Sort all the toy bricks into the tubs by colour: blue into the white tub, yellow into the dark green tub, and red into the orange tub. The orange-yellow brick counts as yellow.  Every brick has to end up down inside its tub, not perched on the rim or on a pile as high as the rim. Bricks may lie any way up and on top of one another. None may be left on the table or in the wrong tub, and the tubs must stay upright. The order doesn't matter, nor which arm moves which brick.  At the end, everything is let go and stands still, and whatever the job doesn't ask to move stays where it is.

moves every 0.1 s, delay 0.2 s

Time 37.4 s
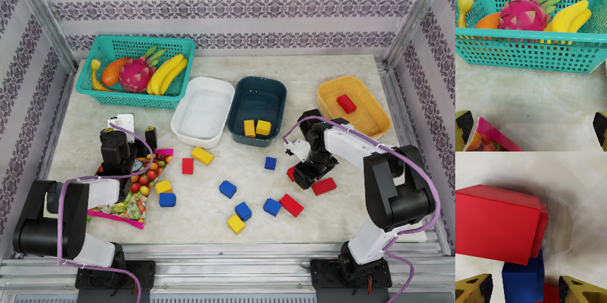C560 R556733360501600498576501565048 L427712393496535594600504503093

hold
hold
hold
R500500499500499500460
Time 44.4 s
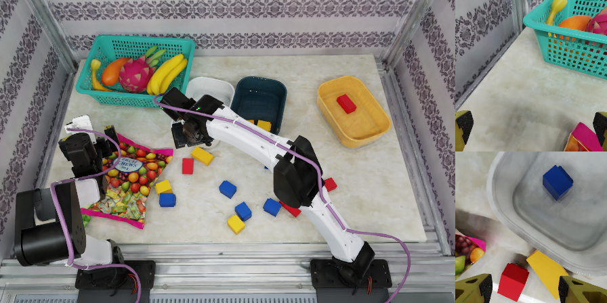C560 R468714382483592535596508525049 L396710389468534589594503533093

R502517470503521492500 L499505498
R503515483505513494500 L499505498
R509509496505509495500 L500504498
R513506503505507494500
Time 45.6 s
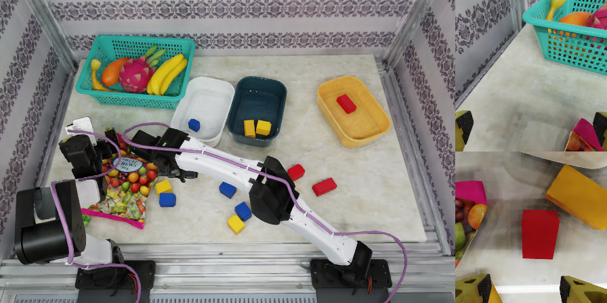C560 R463724366501593536600501496050 L396712389469534589595504532093

R505497503502501498500
R504498501
R503499500
R503499499
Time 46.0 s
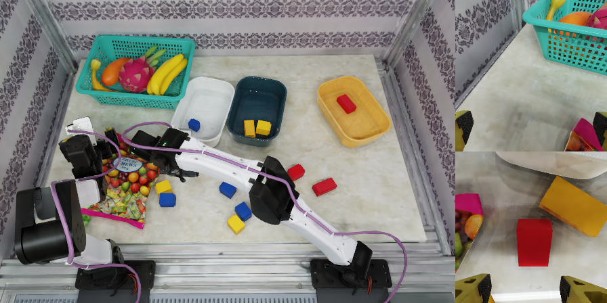C560 R464724367503592539600499494050 L396712389469534589595504532093

R503499499
R502499499
R502499498
R501499498
hold
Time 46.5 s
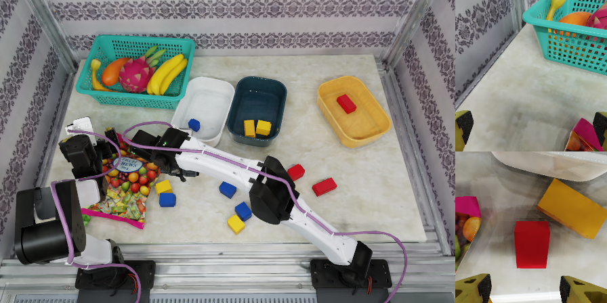C560 R464724368504592540600499494050 L396712389469534589595504532093

hold
hold
hold
R499502506500501502500
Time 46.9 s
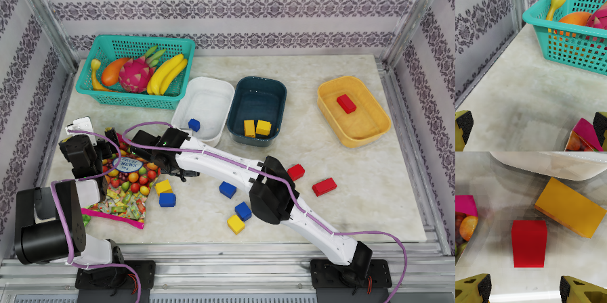C560 R465724367504592539600498494050 L396712389469534589595504532093

R500506513501502504500
R500515517501502504500
R498520518501501504500
R491516517502500506500
R489516514502499506500
R489517507501497504500
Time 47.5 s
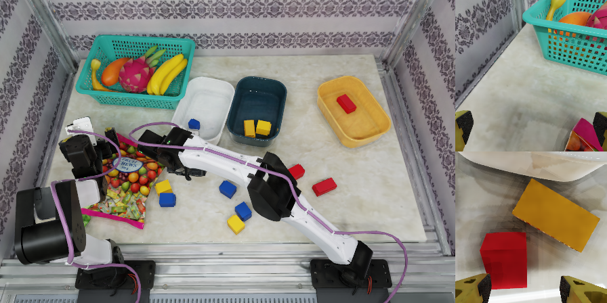C560 R469730371509592538599495490050 L396712389469534589595504532093

R490517503500497502500
R490513502500497502500
R490511502500497502500
R490511502500497502500
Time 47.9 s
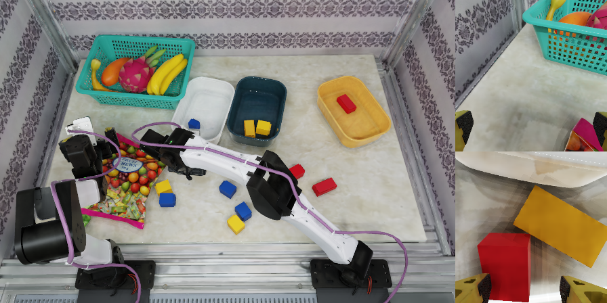C560 R469732372508592538599496490050 L396712389469534589595504532093

R490511502500497502500
R490511502500497503500
R490511502500497503500
R492511501
R495509499
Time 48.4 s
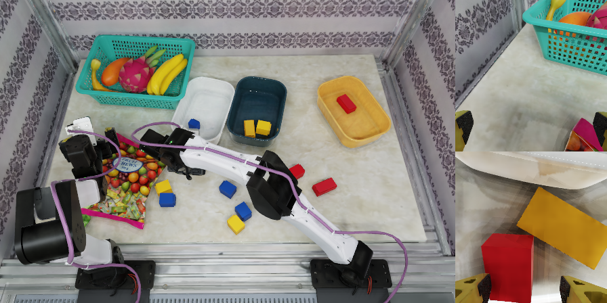C560 R468732373506592539600497491050 L396712389469534589595504532093

R498508498
R500505498
hold
hold
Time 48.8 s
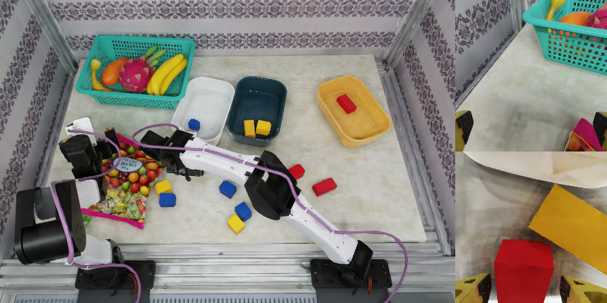C560 R466735373504592539600498493050 L396712389469534589595504532093

R500497500
R500498500
R500497500
R500497500
R500498500
R500498500
R500498500
R500498500
R500498500501501500460
R500497501501501500460
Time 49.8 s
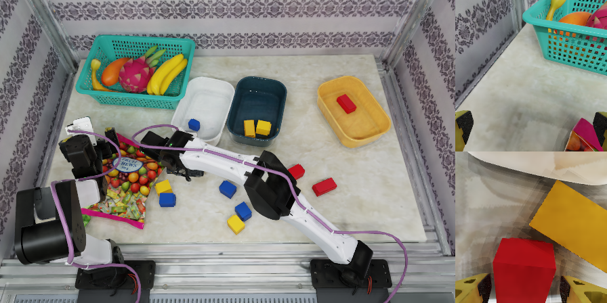C560 R466735373504592538600498493050 L396712389469534589595504532093

R500497501501501500468
R500497502501501500469
R500497502501501500469
R500497502501501500469
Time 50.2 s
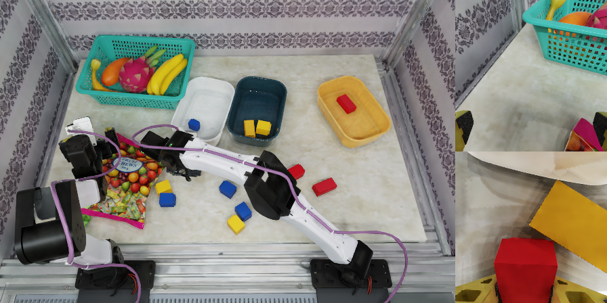C560 R466735373504592538600498493031 L396712389469534589595504532093

R500497501
R500499501
hold
R502501501
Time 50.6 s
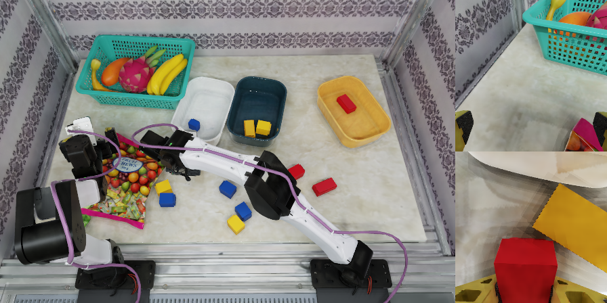C560 R466735373503592539600500493031 L396712389469534589595504532093

R504503500
R504504499
R503503499
R502502499
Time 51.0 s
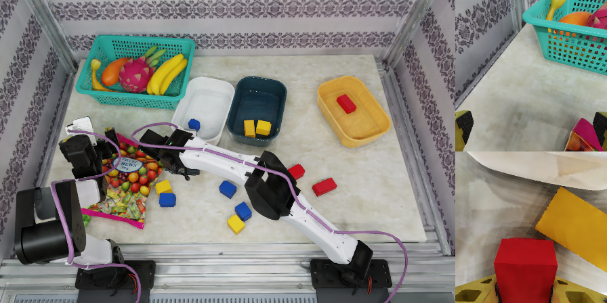C560 R465734373503592539600500492031 L396712389469534589595504532093

R502502500
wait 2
R498487495500499501490
R495473490501498502490
R501460488501499503490
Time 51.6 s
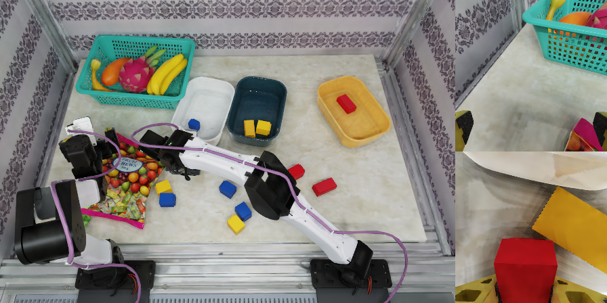C560 R466734373504592539600499492031 L396712389469534589595504532093

R505447487502499504490
R518437494502502508490
R531428502503505511490
R550431510502509511490
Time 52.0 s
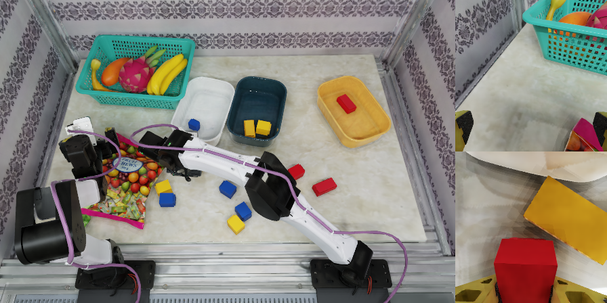C560 R468732371507592538600496492031 L396712389469534589595504532093

R561440519502511511490
R571455524500515510490
R573465524499516509490
R570471523500517510490
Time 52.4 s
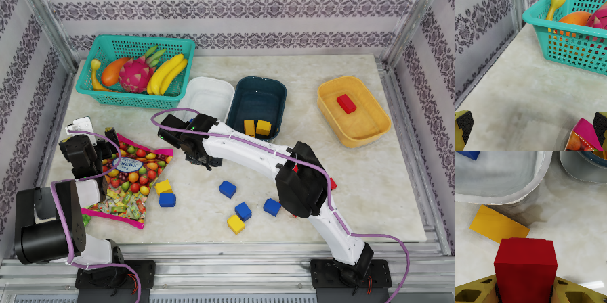C560 R487716373509592537598497483031 L396712389469534589595504532093

R569473523501517510490
R571475522501519509490
R572475522501520508490
R572475523502521507490
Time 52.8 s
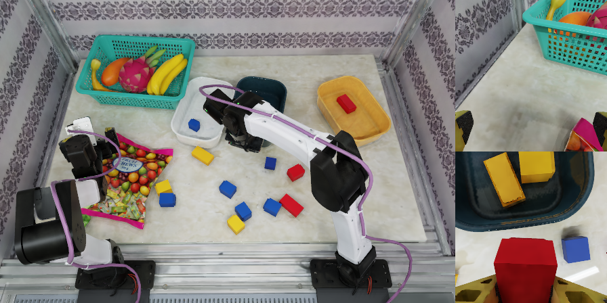C560 R515711380518593531592496461031 L396712389469535589595504532093

R572475523503521506490
R574480522502521503490
R575484522501521501490
R575485524502520500490
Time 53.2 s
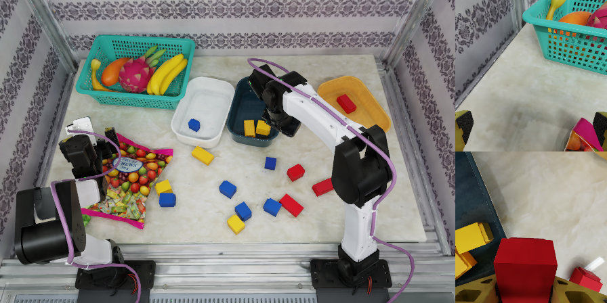C560 R541708391524593527579497438031 L396712389469535589595504532093

R575488528503519500490
R576496533505518499490
R577502535506516498490
R575507537507514498490
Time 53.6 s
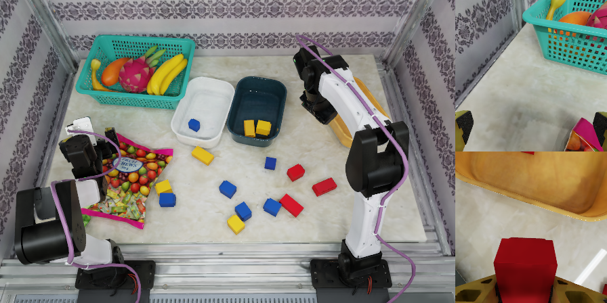C560 R568706399530593521560499420031 L396712389469535589595504532093

R573510541510512498490
R564523539510509498490
R556534536509507497490
R540539529507503498490
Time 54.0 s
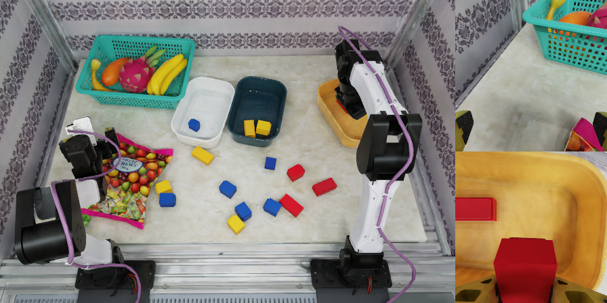C560 R594712406536592514542497409031 L396712389469535589595504532093

R529540524506501498490
R516531516505499499490
R509525510503498500490
R503516506502497500490
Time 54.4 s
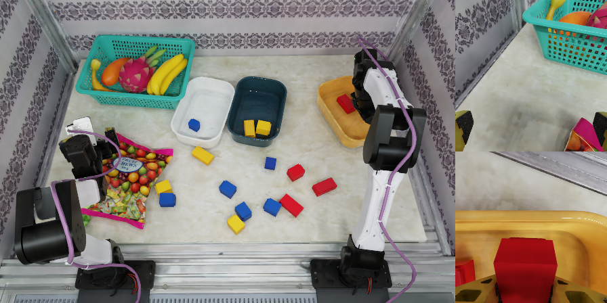C560 R608726410538592511534497406031 L396712389469535589595504532093

R501510504502497501490
R501506503502497501490
R501503505503497501490
R501501506503498501516
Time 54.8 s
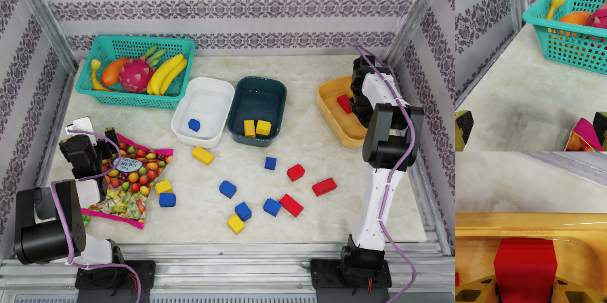C560 R608732410538592510534496406031 L396712389469535589595504532093

R501501506503498501516
R500501506503498501514
R500501506503498501500
R500501505503498501500
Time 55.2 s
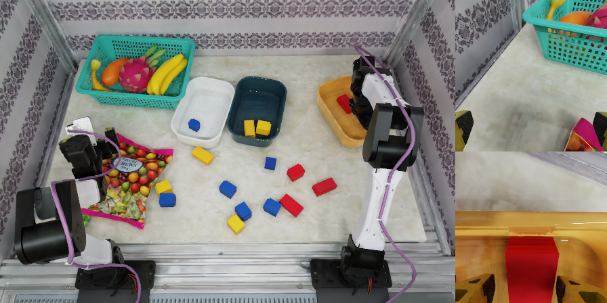C560 R608732410538592510535496406045 L396712389469535589595504532093

R500501503
R499500502
R498497502
R498496502
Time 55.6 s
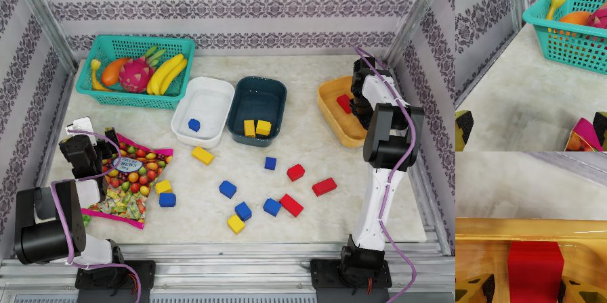C560 R609733411538592511536497407045 L396712389469535589595504532093

R498496501
R499496501
R499496500
R499496500
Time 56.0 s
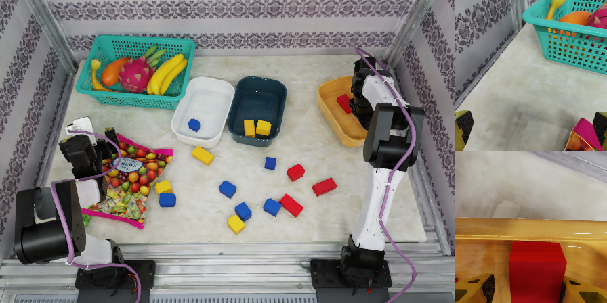C560 R609733411537592512536498407045 L396712389469535589595504532093

R499496500
R500496500
R500496500
R500496500
R500496500
R500496500
R496482498
R493469495
R486451491500500502500
R481439487500500503500
R471440477500500507500
R462449466498501510500
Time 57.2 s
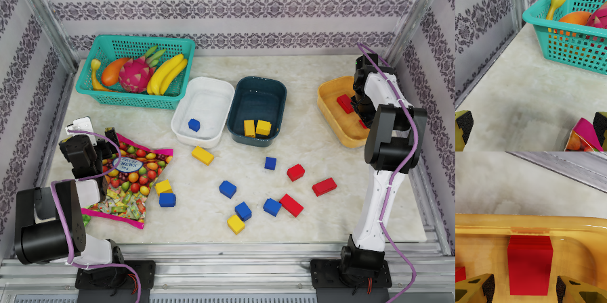C560 R608726410537592513537499407045 L396712389469535589595504532093

R454465449496502514505
R449482437493502517505
R444501426490502520507
R443508426491502522505
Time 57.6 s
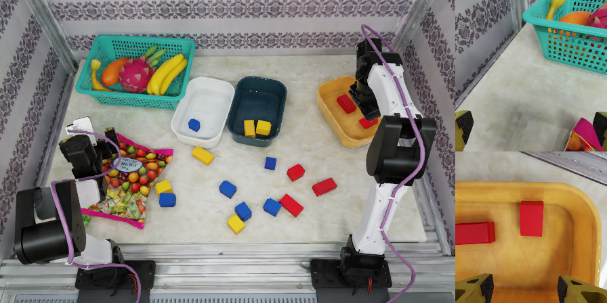C560 R597709403529594518538506408048 L396712389469535589595504532093

R444515425492503521506
R446518427493503520500
R452519435495503516500
R457520444497503513500
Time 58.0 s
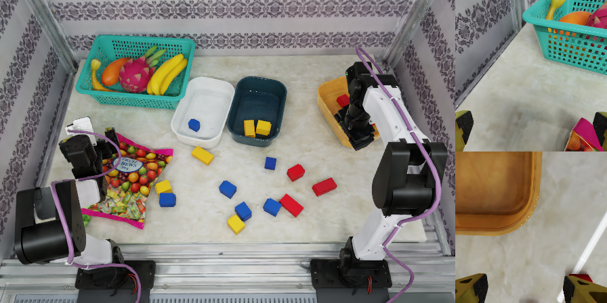C560 R581710378511599510537505407056 L396712389469535589595504532093

R467520460498502509500
R474521470498501506500
R487521484496502502500
R496523491494504500500
